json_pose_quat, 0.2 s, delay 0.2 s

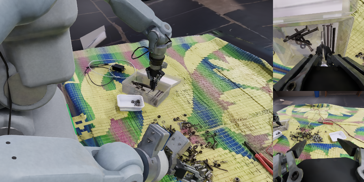R 295 -318 234, 77 24 -59, 29 -96 -2, 101. L 470 245 53, -8 3 -100, 50 -86 -6, 7. Camera -22 -692 809, 32 74 -59, 92 -40 0
{"right": {"position": [0.295, -0.318, 0.234], "rotation": [0.074, -0.882, -0.127, -0.449], "gripper": 0.101}, "left": {"position": [0.470, 0.245, 0.053], "rotation": [0.023, -0.965, -0.260, 0.036], "gripper": 0.007}}

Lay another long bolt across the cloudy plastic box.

{"left": {"position": [0.471, 0.241, 0.043], "rotation": [0.022, -0.958, -0.282, 0.042], "gripper": 0.000}}
